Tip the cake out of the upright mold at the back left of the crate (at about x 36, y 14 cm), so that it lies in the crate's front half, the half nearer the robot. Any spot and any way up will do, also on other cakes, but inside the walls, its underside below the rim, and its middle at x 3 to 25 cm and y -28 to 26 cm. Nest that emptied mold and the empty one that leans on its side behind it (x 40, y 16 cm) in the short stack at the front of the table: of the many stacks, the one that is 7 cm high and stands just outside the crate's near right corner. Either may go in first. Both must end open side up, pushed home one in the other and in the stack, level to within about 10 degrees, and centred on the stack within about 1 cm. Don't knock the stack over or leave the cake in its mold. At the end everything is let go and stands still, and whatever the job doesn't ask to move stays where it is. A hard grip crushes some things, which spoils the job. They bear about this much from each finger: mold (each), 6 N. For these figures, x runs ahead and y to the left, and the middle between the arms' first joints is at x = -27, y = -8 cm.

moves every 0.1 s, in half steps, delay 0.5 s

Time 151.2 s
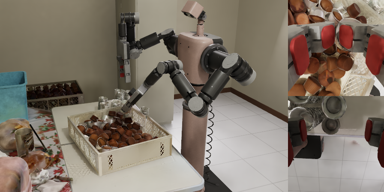C520 R469666793502600499464501593106e480612823 L475676680453572550549474583010e564638601

L506498517
L506498515500504500500
L509498523500506500500
L509500527500506502500
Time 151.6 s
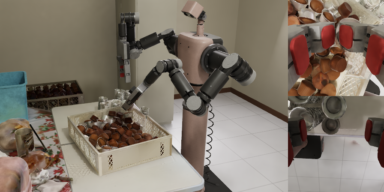C520 R469666793502600499464501593106e480612823 L477675686455572553554475580010e562638604

L509498525498508502500e495510523
L509498525498508500500e493506527
L507496529500506502500
L509500527500506502500
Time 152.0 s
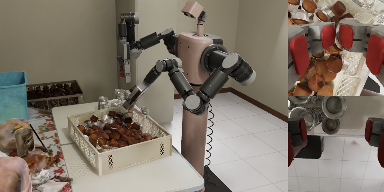C520 R469666793502600499464501593106e480612823 L479675690457572555558476578010e561638605

L509498525500506500500
L509498525500508500500
L509498525498508502500
L509498525498506502500e495508527
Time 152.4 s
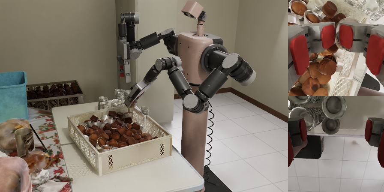C520 R469666793502600499464501593106e480612823 L480675696459572556563477575010e560638609

L509498527500506502500e497510530
L510498531500508502500
L509500527498508500500
L509498525500506500500
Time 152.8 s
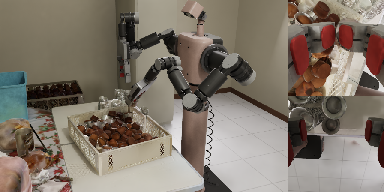C520 R469666793502600499464501593106e480612823 L483675702462572558567478571010e559638612

L509496525500506502500
L509498525500506502500e497506527
L507498525498508502500e497504530
L509498527500508500500
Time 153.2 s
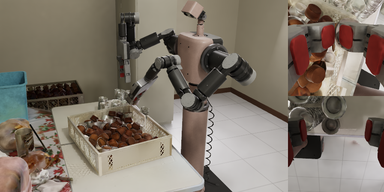C520 R469666793502600499464501593106e480612823 L484675707464572559571479568010e558639617

L509498527500506500500
L509498527498506502500
L509498527498508502500
L509498527500508500500
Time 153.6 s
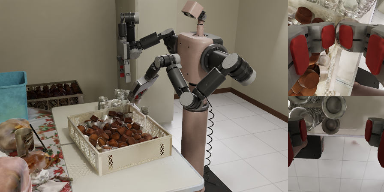C520 R469666793502600499464501593106e480612823 L486674713466572561574481564010e557639620

L509498523500506500500
L509500523500506502500
L509500527500506502500
L509500527498504500500
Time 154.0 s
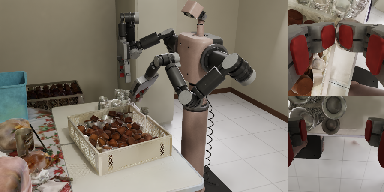C520 R469666793502600499464501593106e480612823 L488674718469572562578481560010e556638624

L507500525498506500500
L507500525500506502500
L509500527500506502500
L511500527
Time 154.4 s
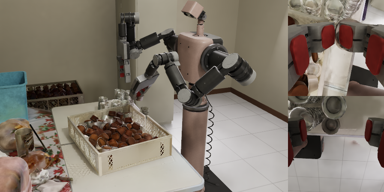C520 R469666793502600499464501593106e480612823 L490674724471572564581482556010e555637627

L507500525500504500500
L507502525
L507504525498502500500
L507504527
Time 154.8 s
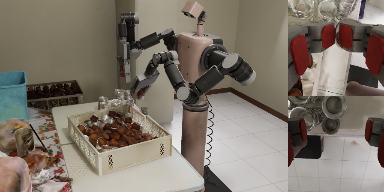C520 R469666793502600499464501593106e480612823 L491674729473572564583484553010e554635630

L507504525500502500500
L507504525
L506504521
L506504519500502500500
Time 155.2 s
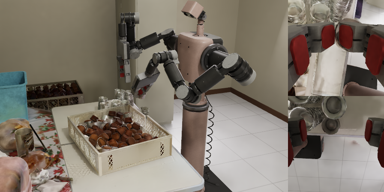C520 R469666793502600499464501593106e480612823 L493674735475572565585484551010e554635633

L504504520
L504502518
L503500510
L503502510
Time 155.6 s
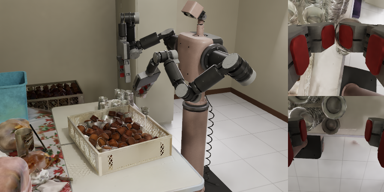C520 R469666793502600499464501593106e480612823 L495675741475572565585484550010e553634637

L503504512
L503504512
L503502510
L501502508
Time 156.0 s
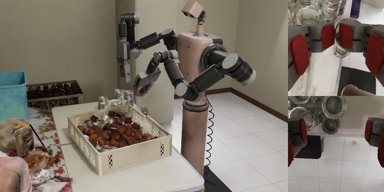C520 R469666793502600499464501593106e480612823 L495675744476572565586484549010e553634639

L501502510
L503502508
L503500508
L501500506
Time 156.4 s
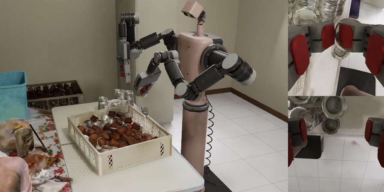C520 R469666793502600499464501593106e480612823 L496676746476572565586484549010e554634640

L501502506
L503502506
L502500504
L500500504
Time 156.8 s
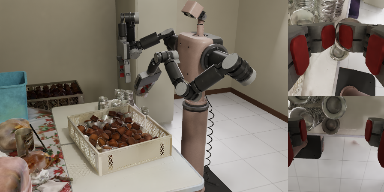C520 R469666793502600499464501593106e480612823 L496676748476572565586484549010e554634641

L501502506
L500502504
L500500504
L500500504
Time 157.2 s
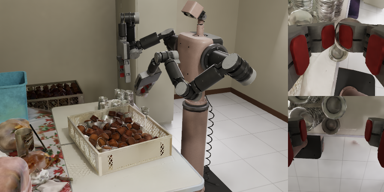C520 R469666793502600499464501593106e480612823 L497677749476572565586484549010e554634642

L503502506
L503502506
L500500504
L500500502
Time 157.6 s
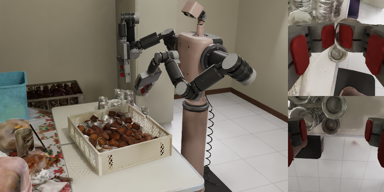C520 R469666793502600499464501593106e480612823 L497677750476572565586484549010e554634643

hold
hold
hold
hold
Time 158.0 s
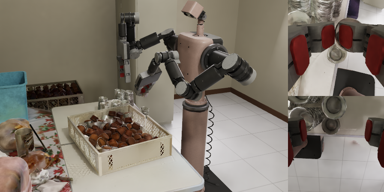C520 R469666793502600499464501593106e480612823 L497677751476572565586484549010e554634643

L500512500500498498500
L500524500501494494500
L500528500501492492500
L502524500501494494500
L502524502501494494500
L500528500501492492500
L500528500501492492500
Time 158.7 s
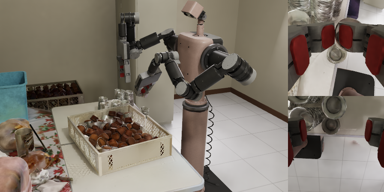C520 R469666793502600499464501593106e480612823 L497679752476572565585483550010e554634644

L502524500501492492500
L502522500501494492500
L500518500499496494500
L500516500500496496500
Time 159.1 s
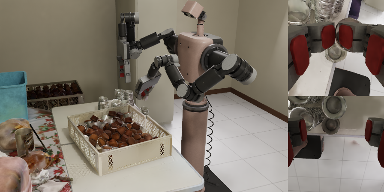C520 R469666793502600499464501593106e480612823 L497684752477573564581478555010e556637644

L500516502e511514509
L500516500500498498500e511514509
L502514500502496496500
L502512500
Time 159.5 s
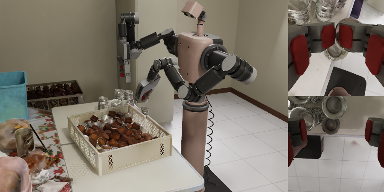C520 R469666793502600499464501593106e480612823 L497690751478574563576473559010e557639645

L500512500
L500510500500498498500
L500508500
L500506500
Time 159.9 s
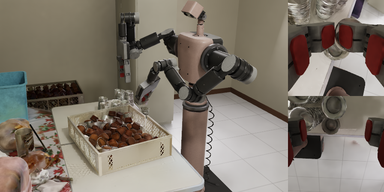C520 R469666793502600499464501593106e480612823 L498693752478574563575471560010e558641646

L500508500
L500508500
L500506500
L500506500
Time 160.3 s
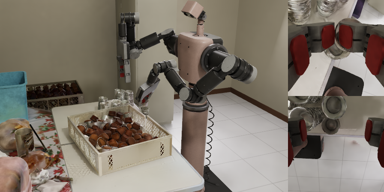C520 R469666793502600499464501593106e480612823 L497695752478575563573470561010e559642646

L500506500e509508507
L500506500e509508509
hold
L500502500
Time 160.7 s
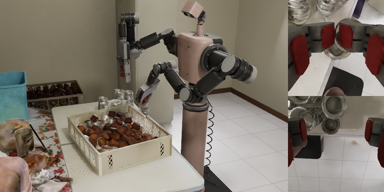C520 R469666793502600499464501593106e480612823 L497696752478574563573470561010e560642647

L500504500
L500506500
L500506500
L500504500
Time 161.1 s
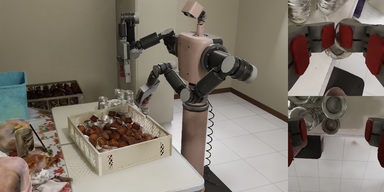C520 R469666793502600499464501593106e480612823 L497698752478575563573470561010e561643648

L500504500
L500504498
L502506498
hold
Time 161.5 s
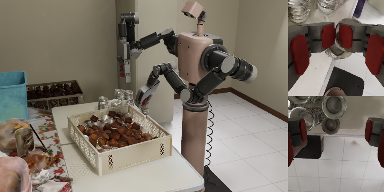C520 R469666793502600499464501593106e480612823 L497699752478575563573470561010e561644648

hold
hold
hold
L500500496
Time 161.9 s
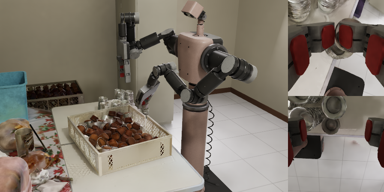C520 R469666793502600499464501593106e480612823 L497700752478575563573470562010e561644648

L501500494
L502500496500500500516
L500498498500500500516
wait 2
L500496502
